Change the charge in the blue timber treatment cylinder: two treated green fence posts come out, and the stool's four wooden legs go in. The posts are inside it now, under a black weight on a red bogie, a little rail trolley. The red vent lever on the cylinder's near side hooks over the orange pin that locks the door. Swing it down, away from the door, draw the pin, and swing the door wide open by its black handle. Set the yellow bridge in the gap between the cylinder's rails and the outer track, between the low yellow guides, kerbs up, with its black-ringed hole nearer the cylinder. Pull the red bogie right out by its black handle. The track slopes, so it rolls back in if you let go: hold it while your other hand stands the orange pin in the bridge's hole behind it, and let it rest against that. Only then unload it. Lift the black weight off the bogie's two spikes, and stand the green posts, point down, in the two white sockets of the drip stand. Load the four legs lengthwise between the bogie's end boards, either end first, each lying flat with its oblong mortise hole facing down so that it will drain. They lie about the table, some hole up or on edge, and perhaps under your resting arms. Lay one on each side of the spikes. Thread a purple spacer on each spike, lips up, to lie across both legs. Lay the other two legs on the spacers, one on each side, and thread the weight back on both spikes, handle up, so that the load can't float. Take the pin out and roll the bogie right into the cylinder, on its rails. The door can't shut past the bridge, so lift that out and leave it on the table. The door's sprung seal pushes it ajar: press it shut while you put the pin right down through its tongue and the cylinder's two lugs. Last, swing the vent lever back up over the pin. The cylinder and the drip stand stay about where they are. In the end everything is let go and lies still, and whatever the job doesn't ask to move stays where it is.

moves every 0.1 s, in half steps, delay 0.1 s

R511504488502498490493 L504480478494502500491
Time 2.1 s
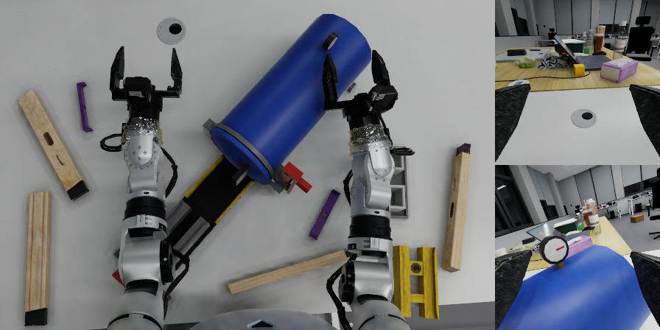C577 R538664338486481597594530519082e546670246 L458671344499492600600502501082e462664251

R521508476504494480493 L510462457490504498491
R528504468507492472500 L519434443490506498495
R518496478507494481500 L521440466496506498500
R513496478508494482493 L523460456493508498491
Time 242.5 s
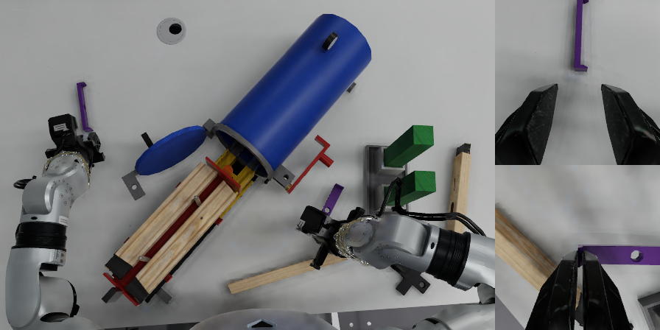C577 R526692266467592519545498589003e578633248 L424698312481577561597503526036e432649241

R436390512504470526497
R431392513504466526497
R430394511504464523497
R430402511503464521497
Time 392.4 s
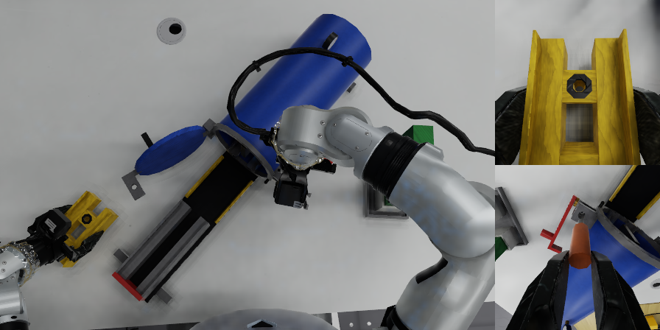C577 R518664291497600505402496519017e551603263 L430701274545570555576501435064e429652211

L486500496
L486500496
L488500495
L488500495
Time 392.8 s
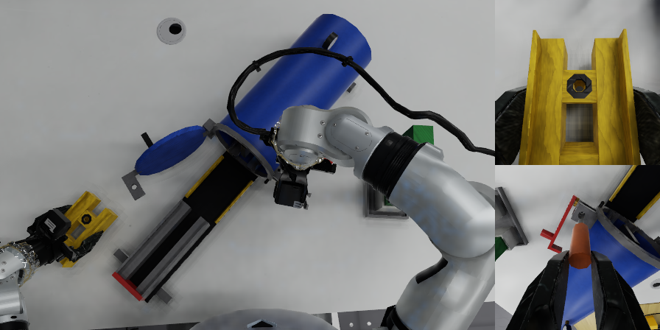C577 R518664291497600505402496519017e551603263 L430701274545570555576501436064e429652211

L488498495
L489498496
L489498496
L488500495
L486500496
L486500496
L486500496
L486500496
L488500495
L488500495
L488498495
L486498496
L486498496
L486498496
L486498496
L486498496
L486498496
L486498496
L487498498
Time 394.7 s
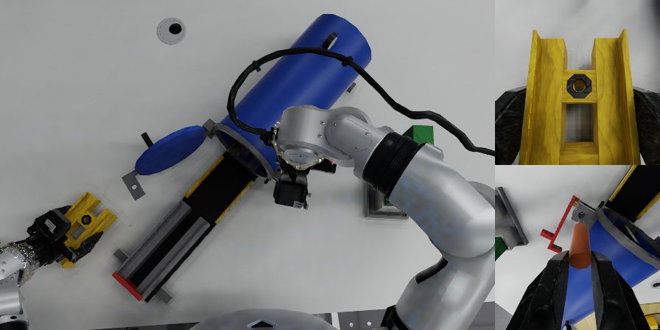C577 R518664291497600505402496519017e551603263 L430701274545571555576501436064e429652211

L492500499
L494500500
L496500498
hold
L496506498
L497512500
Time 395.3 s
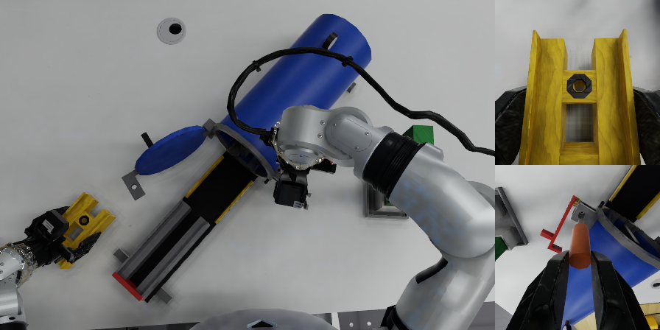C577 R518664291497600505402496519017e551603263 L429701273544571555577501436064e429652211

L497516500
L500518500
L499518498
L500520497
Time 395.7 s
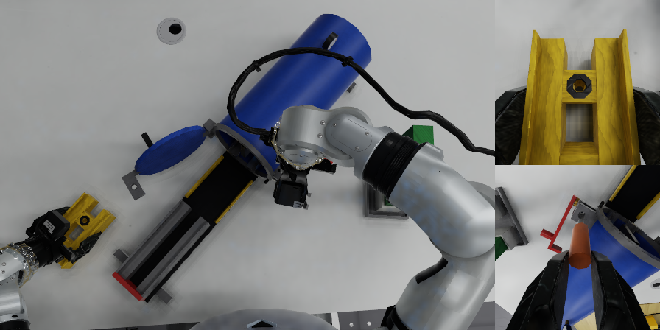C577 R518664291497600505402496519017e551603263 L429704274544571555577502436064e429653212

L500520497
L500500500500500500490
L500500500
hold
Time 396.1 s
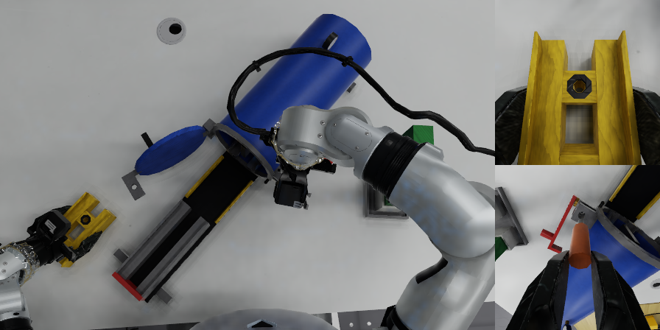C577 R518664291497600505402496519017e551603263 L429704274544570555576503435064e430653212

hold
hold
L499502498500500500518
L499502498500500500518
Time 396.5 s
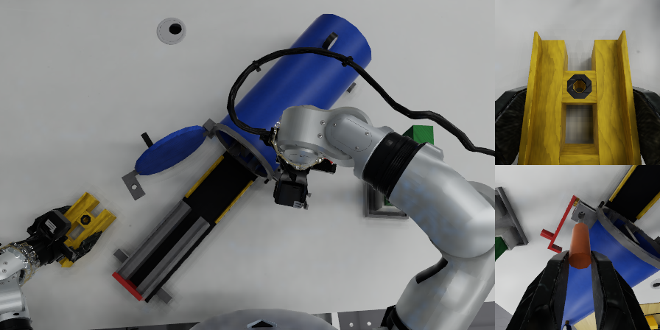C577 R518664291497600505402496519017e551603263 L429704274544571555576503435068e430653212

L499502498500500500513
hold
hold
hold
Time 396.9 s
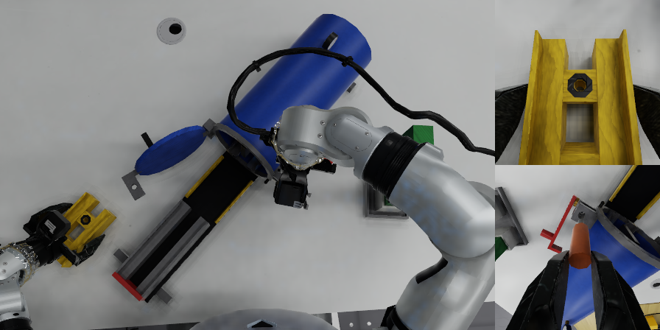C577 R518664291497600505402496519017e551603263 L428704274544571556577503436081e429652211

hold
L491466487
L479430473
L490416498502512506495
L508422533506524513495
L521440551504532520491
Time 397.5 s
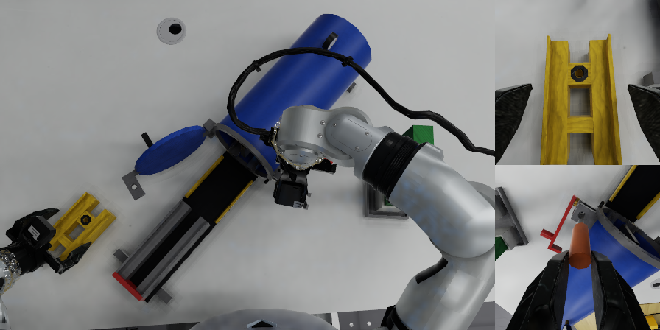C577 R518664291497600505402496519017e551603263 L426693273544573552572507431077e427646211

L524452551501536523493
L524462548498536525491
L523468544497536527494
L522470540497536530491
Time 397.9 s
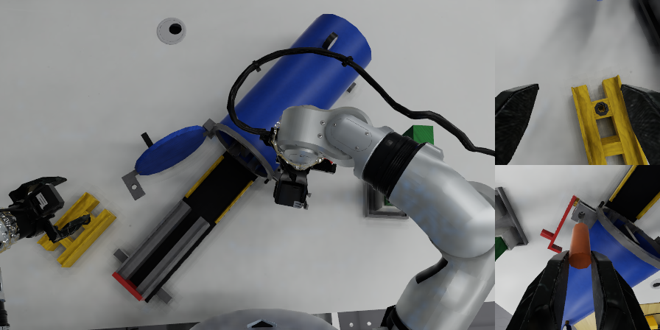C577 R518664291497600505402496519017e551603263 L431684283545577545552518417065e425642220

L520470538495536531493
L520472535495536531490
L518474535495536531493
L516478531497536530491
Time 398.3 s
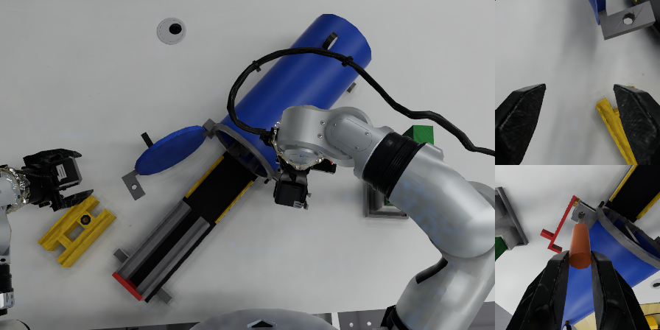C577 R518664291497600505402496519017e551603263 L436677291540585535527525407053e425639230

L516480531497536530493
L517480528497536530490
L517480525498536531493e514470546
L517480522498536531491e514466541
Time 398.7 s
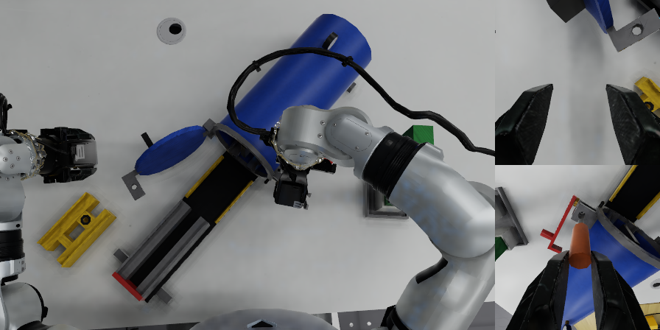C577 R518664291497600505402496519017e551603263 L440672297532591527500528404041e428637240

L519484518498536531494
L522486518498536528491
L520484517500536530493
L520480517501538528495
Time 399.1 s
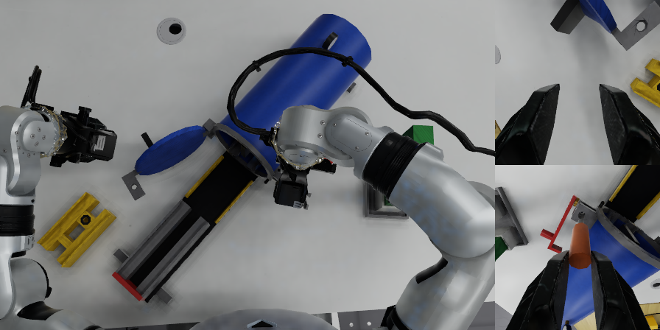C577 R518664291497600505402496519017e551603263 L444669300521596520473525407030e431632247

L520480514502538530500e517468528
L522482513502538530500e516464524
L524486509501536528500
L531490505500538527500
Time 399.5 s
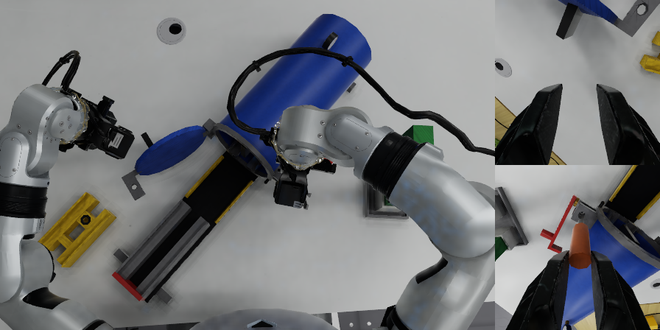C577 R518664291497600505402496519017e551603263 L448666303508598517448519417028e434628252

L528486505501540528500
L528484505504540529500
L527486503504540529500
L528488502504538529500
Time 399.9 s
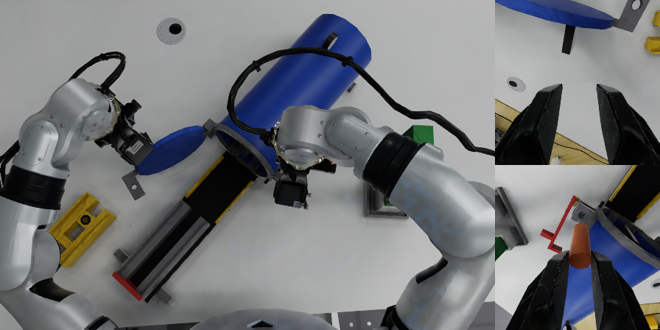C577 R518664291497600505402496519017e551603263 L452665303497598517427510432028e437625255

L528488502504538529500
L519498507502526520500
L511506512502514511500
L503506516504506505500e511480506
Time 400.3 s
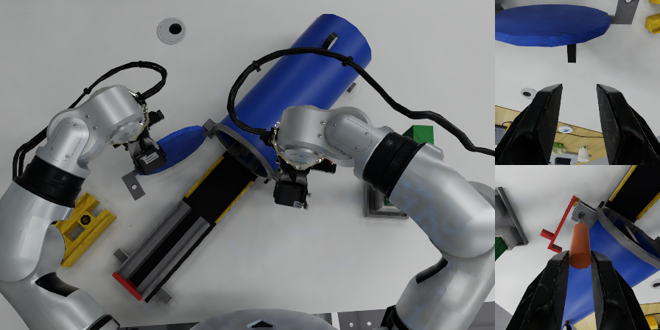C577 R518664291497600505402496519017e551603263 L456666302487598518416499446028e439623256

L502504517e510474505
L501508513501502502500
L502512511
L505504514503502500500
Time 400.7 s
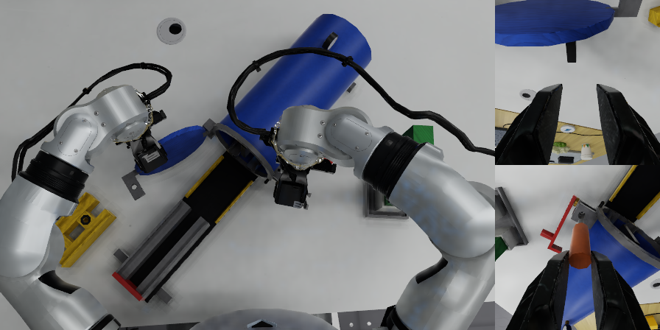C577 R518664291497600505402496519017e551603263 L455668304486597519415498447028e440621257

L505498512
L504494510e505486503
L502492509e504486502
L502492506
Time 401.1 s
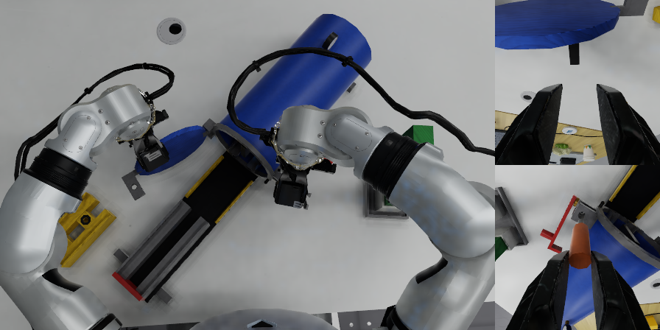C577 R518664291497600505402496519017e551603263 L455669305485597519414497449028e441621258

L502492506
L504490507
L507490508
L507488508
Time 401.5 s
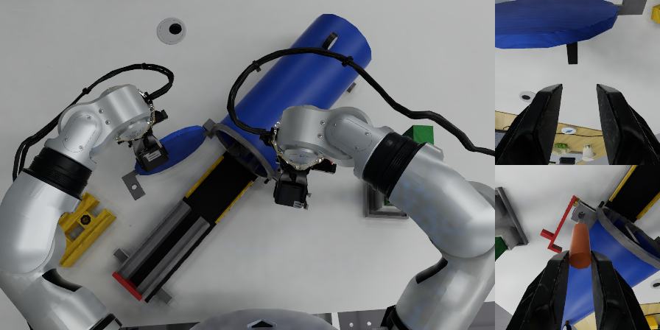C577 R518664291497600505402496519017e551603263 L455669305485597519415497448028e441620258

L507488508
L507490508
L507490508
L507488508
L507488508
L507490508
L507490508
L507488508
L507488508
L507488508
L507490508
L505490506
L502490506
L504492505
L505492506
L505492506
L504492505
L507504508492500491500
L508518509483498483500
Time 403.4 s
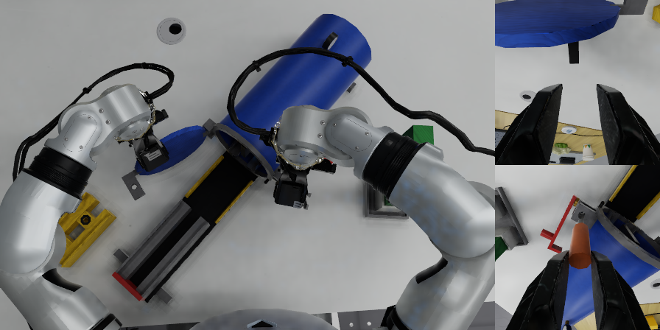C577 R518664291497600505402496519017e551603263 L456669305486597518415498448028e442621259

L505530509481496482500
L498530504485496486500
L500522503491498492500
L503516503
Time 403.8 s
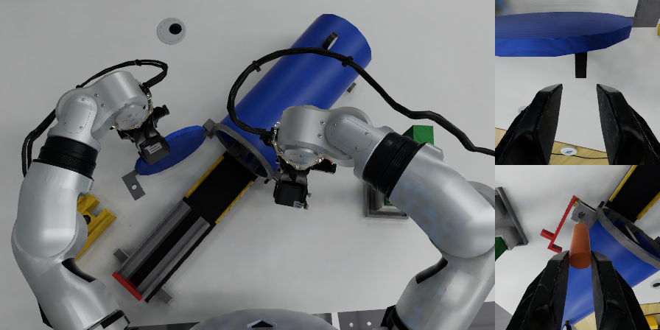C577 R518664291497600505402496519017e551603263 L456675306495600507415499447028e446624262

L501514502e504492502
L501514502e500490500
L500514500
L501514502
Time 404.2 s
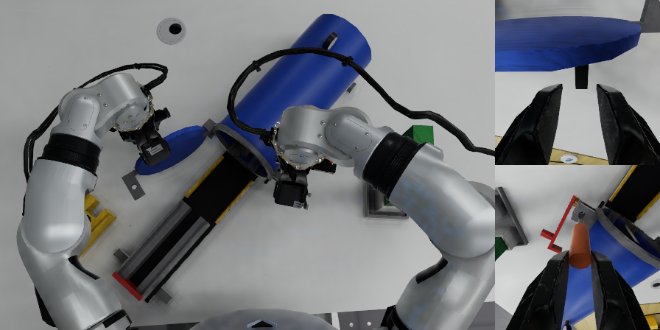C577 R518664291497600505402496519017e551603263 L456678305495600506415499447028e447624263

L504512502
L500508503
L500502503
L498498504
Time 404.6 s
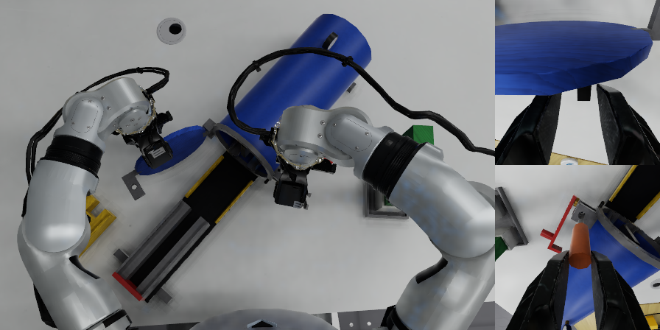C577 R518664291497600505402496519017e551603263 L457680305497600506415500447028e447625262

L498498504503500500494
L497498505501498502494
L498498504501498502488
L498496504501498502488
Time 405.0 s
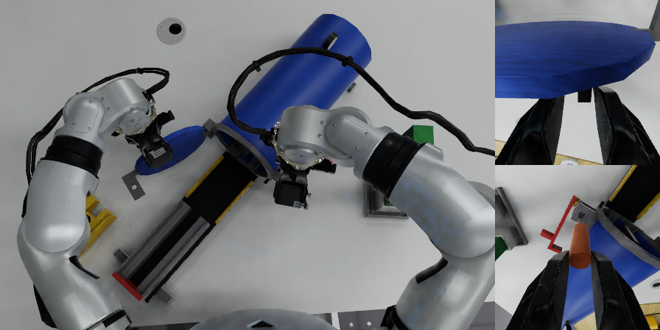C577 R518664291497600505402496519017e551603263 L457681305497600506415500447018e446625262

L498496504503500503490
L500496506503500500492
L502496506503500500494
L504496505503502500495
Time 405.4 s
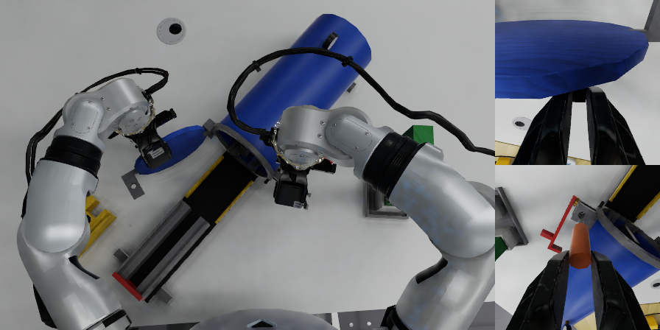C577 R518664291497600505402496519017e551603263 L456681305495600505416499446010e446625262

L502496506503500500495
L502496506503500500504
L502496506
L502496506
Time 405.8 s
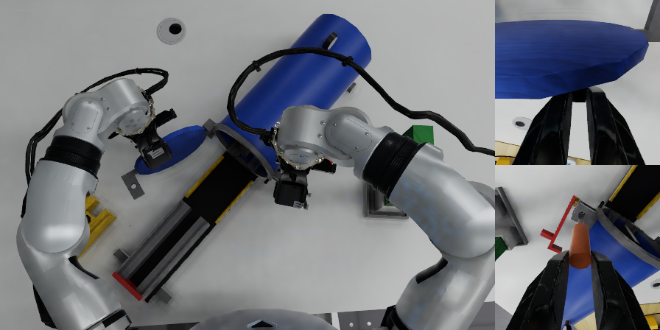C577 R518664291497600505402496519017e551603263 L456681305495600505416499446010e446625262

L502496506
L502496506
L502496506
L502496506
L504496505
L504496505
L504496505
L502496506
L502496506
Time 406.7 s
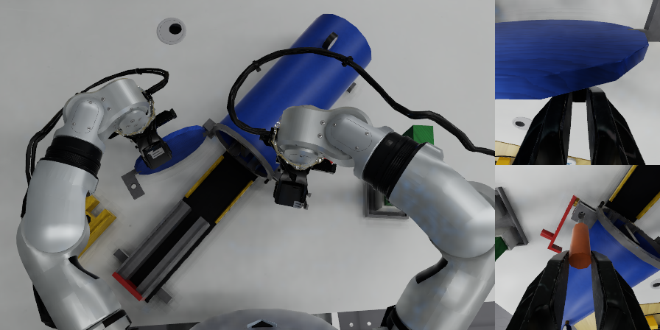C577 R518664291497600505402496519017e551603263 L456681305495600505416499446010e446625262

L502496506
L506500489496488495500
L509504474489474491500
L514504464484462488500
L518506463481460485500
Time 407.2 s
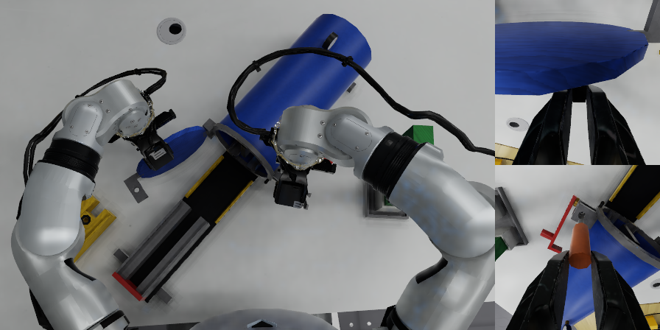C577 R518664291497600505402496519017e551603263 L457681302498600501422499437010e444625261

L521504463483460483500
L524504463483460480500
L525504465483460480500
L526504466486458481500e485488486
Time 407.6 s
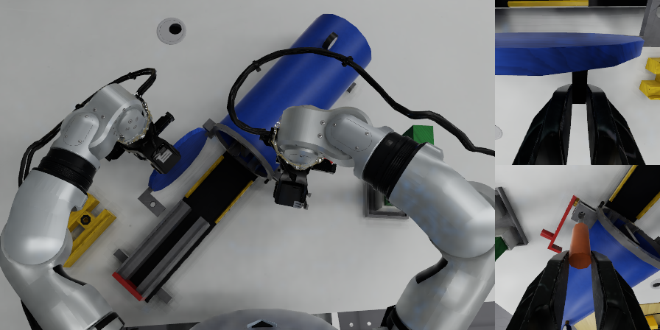C577 R518664291497600505402496519017e551603263 L461681296509599493439499420010e441624258

L529502469487458479500e485486486
L529504469487460479500
L530502474489460478500
L531502475491460478500
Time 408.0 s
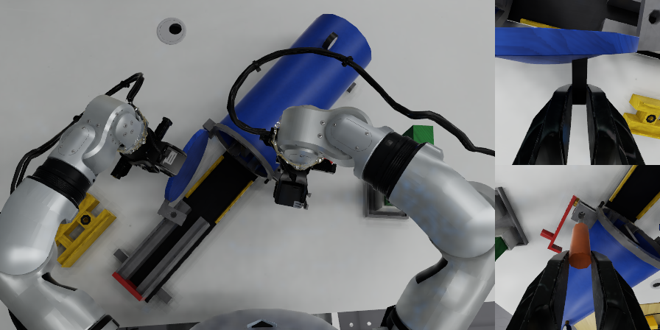C577 R518664291497600505402496519017e551603263 L466681291522597490460499408010e438622256

L534502478491458478500
L535502480493458477500
L537502481496458477500
L538500483497460479500
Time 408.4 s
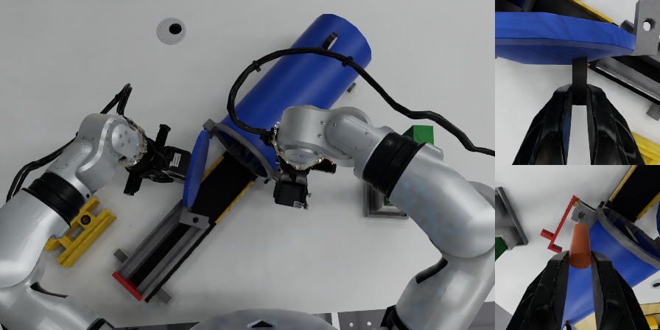C577 R518664291497600505402496519017e551603263 L471681287537593494484500401010e435622252

L538500485498460480500
L538500488500458479500
L539500490500458479500
L539500493501458480500
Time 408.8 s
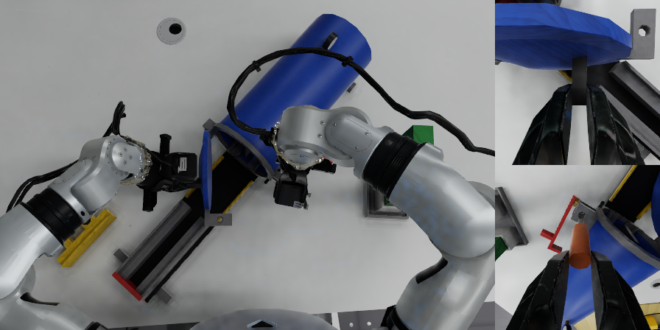C577 R518664291497600505402496519017e551603263 L478681285548588505509500400010e432623249

L539500495503458482500
L537500497504458480500
L537498499505460482500
L538498501508460482500
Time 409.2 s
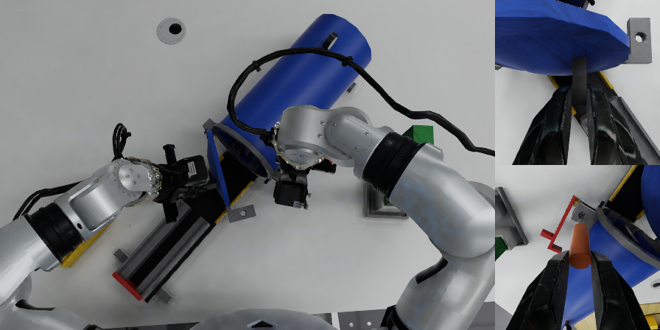C577 R518664291497600505402496519017e551603263 L485681285555581520533501406010e431625247

L537498502508460482500
L537498505508458482500
L536498508510458484500
L534498508511460485500
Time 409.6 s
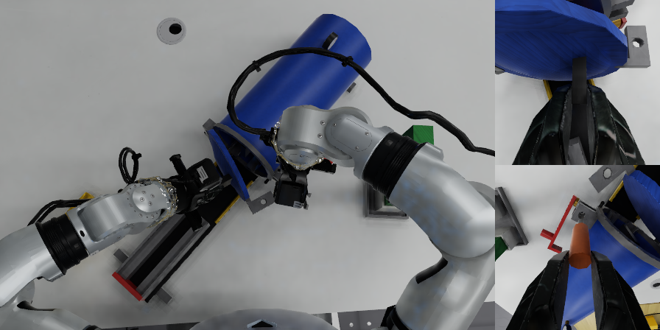C577 R518664291497600505402496519017e551603263 L492681287555574539556502417010e430628247

L521496506506474489500
L518496505506478492500
L518498505506478492500
L519498507506478492500
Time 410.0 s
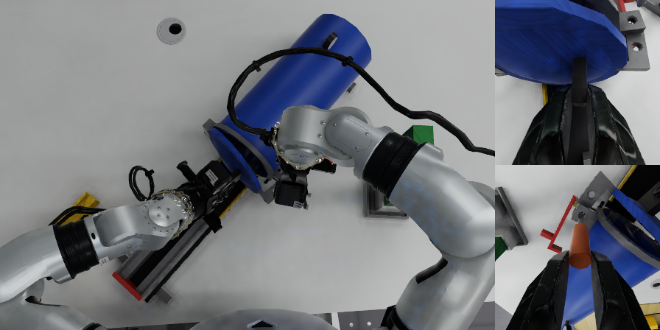C577 R518664291497600505402496519017e551603263 L495681289551569551569503428010e431632248

L513496502503484495500
L511496504503486495500
L512498505503484495500
L517498507505482493500
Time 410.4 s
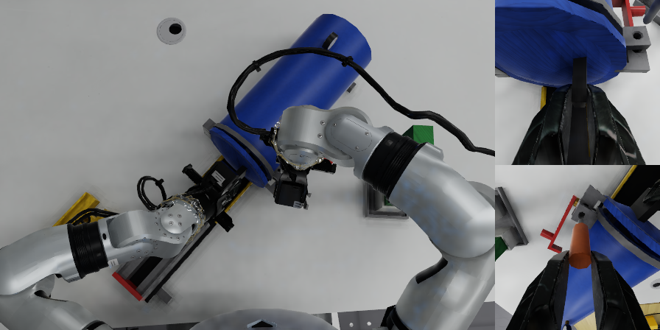C577 R518664291497600505402496519017e551603263 L497681290547567558576503435010e433635250

L515496505505482493500
L510496502502488496500
L508496501502496496500
L506496500e500514497
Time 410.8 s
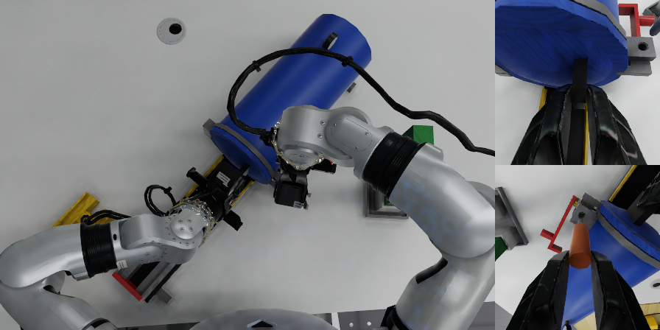C577 R518664291497600505402496519017e551603263 L498681291542566562581504441011e434638251

L508496501e500512497
L508496501
L508496501
L507496499
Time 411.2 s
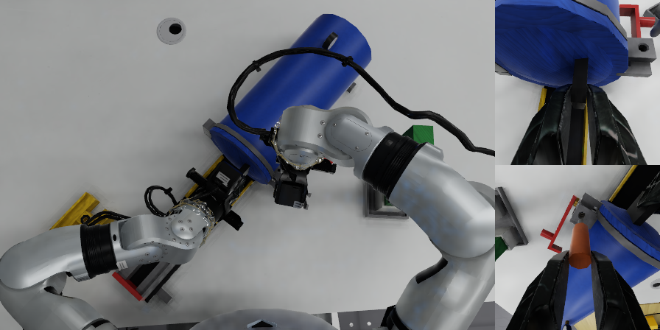C577 R518664291497600505402496518017e551603263 L498681291542566562581503442011e434638250

L507496499
R499506498 L508496501
R497512497503500503490 L508498501
R496516495504500502490 L508498501
R500518497 L507496499
R503518500 L506496500
R501516502 L508496501
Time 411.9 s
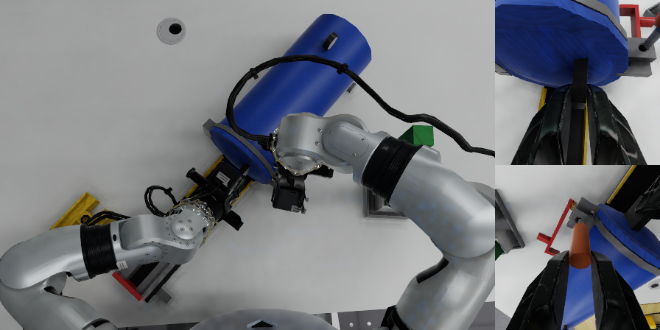C577 R518666290495600506402494519017e551604263 L498681291542566562581503442011e434638250

R500516500 L508496501
R500518500 L507496499
R500518500 L507496499
R497518497 L508496501
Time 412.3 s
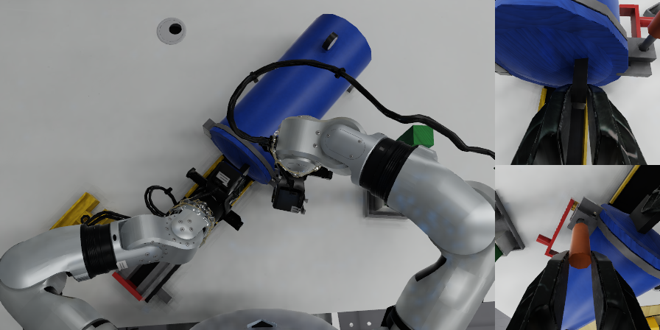C577 R518669290496600506402495519017e551605264 L498681291542566562581503442011e434638250

R497518497 L508496501
R497516497 L508496501
R497518497 L507496499
R497518497 L507496499
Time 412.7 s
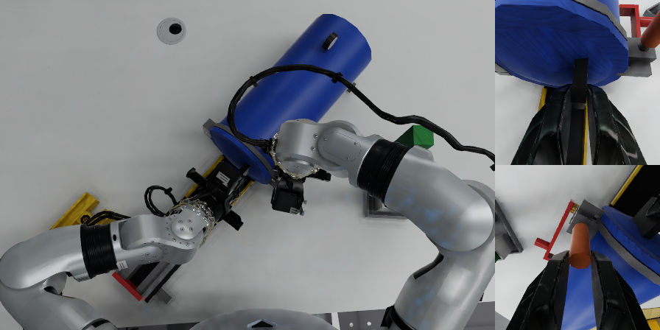C577 R518671290496600507402495520017e551606264 L498681291542566562581503442011e434638250

R499514498 L508496501
R497508500 L508496501
R499504498 L508498501
L507496499
